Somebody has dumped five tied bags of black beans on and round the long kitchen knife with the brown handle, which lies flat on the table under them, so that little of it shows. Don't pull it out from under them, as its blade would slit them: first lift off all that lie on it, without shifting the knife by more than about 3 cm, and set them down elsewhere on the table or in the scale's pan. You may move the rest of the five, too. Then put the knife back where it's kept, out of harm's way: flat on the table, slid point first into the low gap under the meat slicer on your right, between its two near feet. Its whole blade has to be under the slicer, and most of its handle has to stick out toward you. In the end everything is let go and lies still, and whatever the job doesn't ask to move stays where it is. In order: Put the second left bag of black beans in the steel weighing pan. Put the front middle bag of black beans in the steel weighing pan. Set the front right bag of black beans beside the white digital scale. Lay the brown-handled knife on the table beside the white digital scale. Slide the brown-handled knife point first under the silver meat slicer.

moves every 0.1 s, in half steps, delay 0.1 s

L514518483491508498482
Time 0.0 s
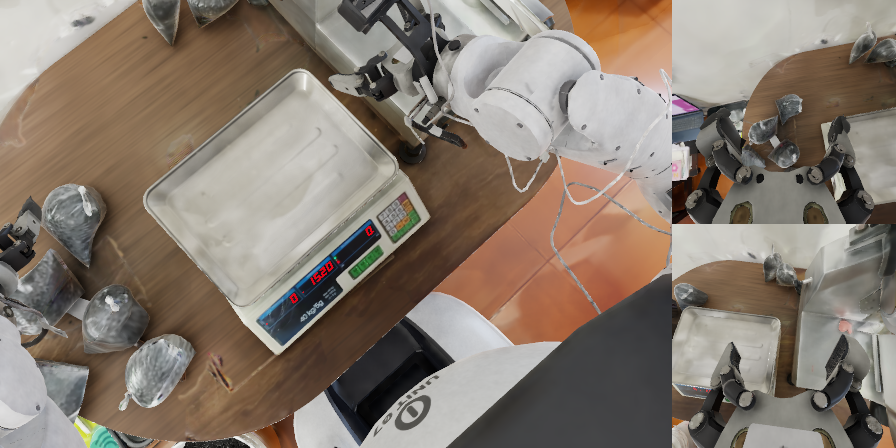C579 R505641334438556555565496576121e612647292 L396642275456559567585502553120e446652173

L525536466481514498482
L529544454476516498488
L532546454476518498500e466472437
L532546454476520498500e460464432
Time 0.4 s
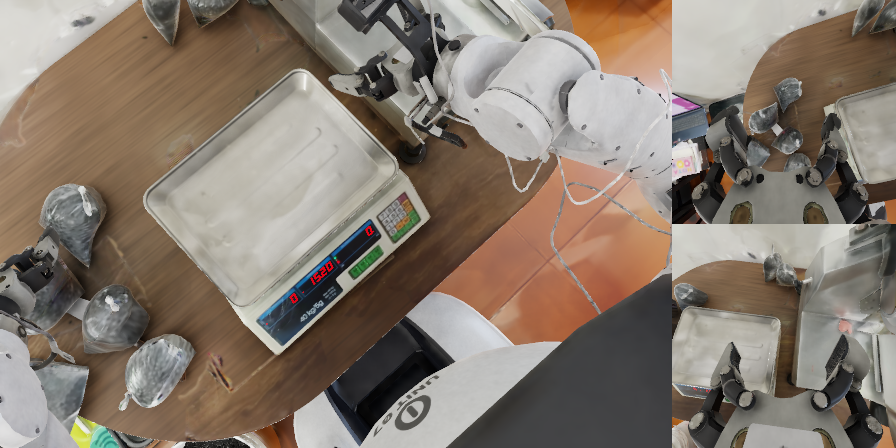C579 R505641334438556555565496576121e612647292 L403650268466570563591506542103e444651167

L527548450473518499500
L533548452474518497500
L535548454474520497500e473464450
L533548452473520499500e466452447
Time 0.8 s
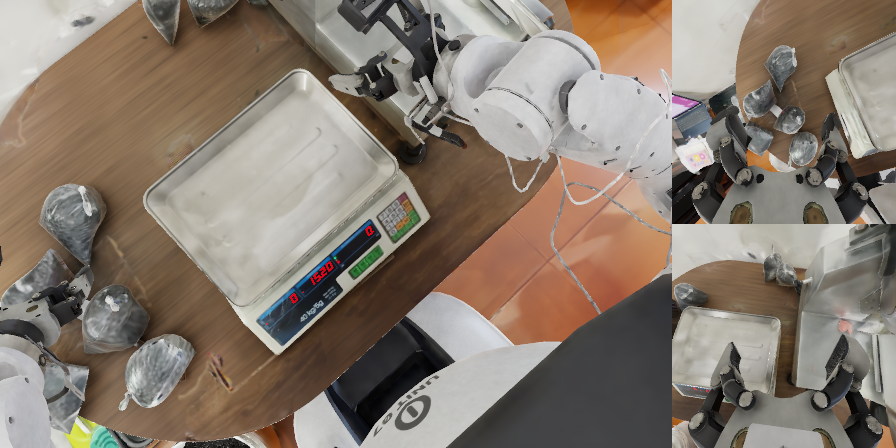C579 R505641334438556555565496576121e612647292 L410660258476581553596511527103e438645157

L529548451474518500500
L532546454476520498500
L536548452474520497500e476454466
L532548451473520499500e473448470
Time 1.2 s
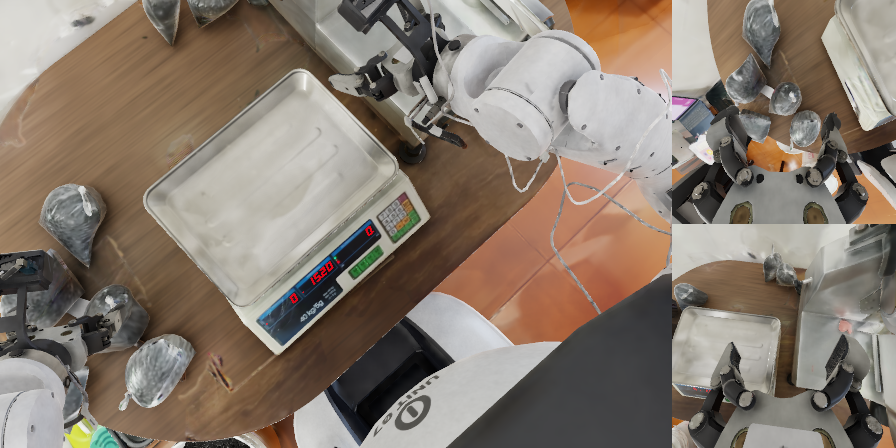C579 R505641334438556555565496576121e612647292 L417670248484590540599512511103e434637149

L530546453474520500500
L532546454476520498500
L535546454474520497500e480460489
L531542455476518498500e479458494
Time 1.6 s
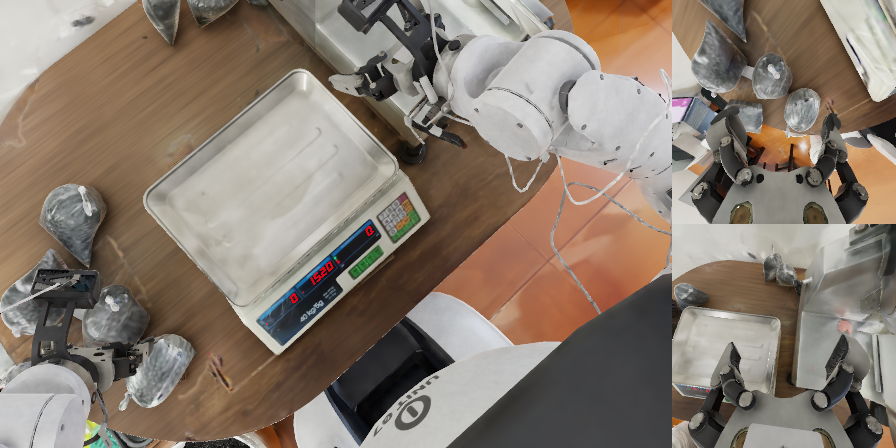C579 R505641334438556555565496576121e612647292 L424679238491596525599511495103e430630146

L522534463480514499500
L520528472484512497500
L511516483491508498500
L507512485493506499500
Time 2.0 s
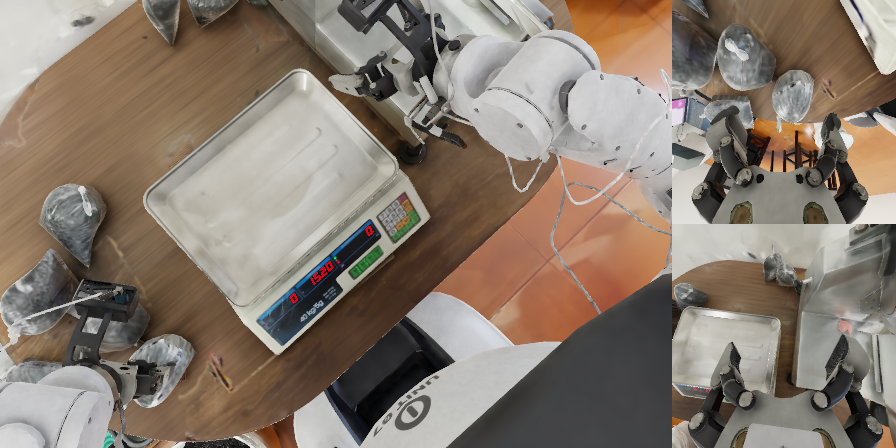C579 R505641334438556555565496576121e612647292 L427684232494599515598509485103e427625145

L510514485492506501500e488474503
L510514485492506501500e485470503
L504510488494504501500
L506510489496504499500
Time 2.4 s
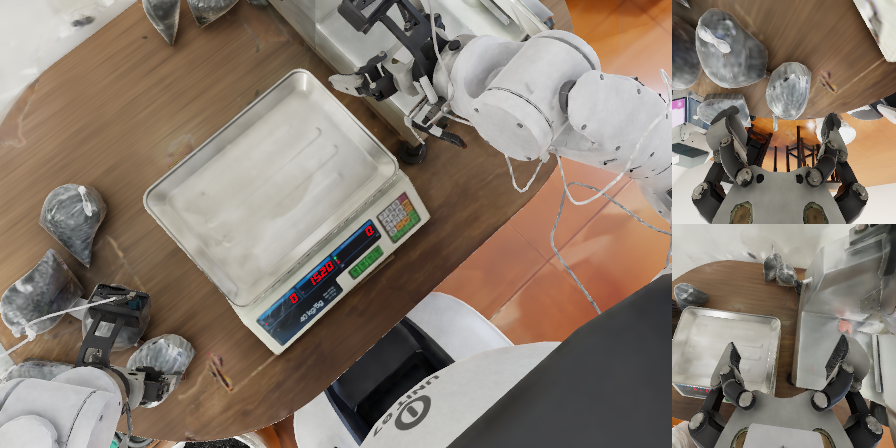C579 R505641334438556555565496576121e612647292 L429687230494599510598508481103e426621146

L509510489494504498500
L509510489493504499500e489476507
L508510491494504501500e487470507
L498504493
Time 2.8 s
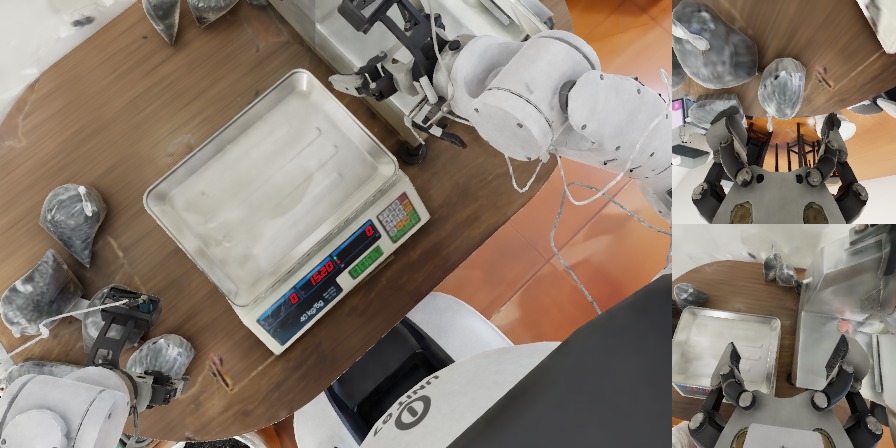C579 R505641334438556555565496576121e612647292 L431689228495600507597507478103e425619146

hold
hold
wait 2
L500524500498502493500
L499546502497502488500
